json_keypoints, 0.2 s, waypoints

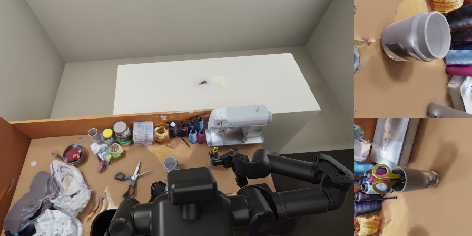R 315 -208 249, 57 20 -80, -36 93 -2, 106. L 213 102 76, 65 -41 -64, -53 -85 0, 106. Camera -94 38 1325, 53 -2 -85, -8 -100 -2
{"right": {"points": [246.3, -232.1, 344.5, 337.2, -267.2, 250.2, 292.1, -149.4, 247.3]}, "left": {"points": [134.7, 150.7, 153.2, 179.3, 48.4, 76.2, 246.5, 155.3, 76.6]}}

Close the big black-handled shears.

{"right": {"points": [246.5, -231.8, 345.9, 337.8, -266.7, 251.8, 292.5, -148.5, 249.2]}, "left": {"points": [134.6, 150.6, 153.2, 179.2, 48.2, 76.2, 246.6, 155.4, 76.7]}}
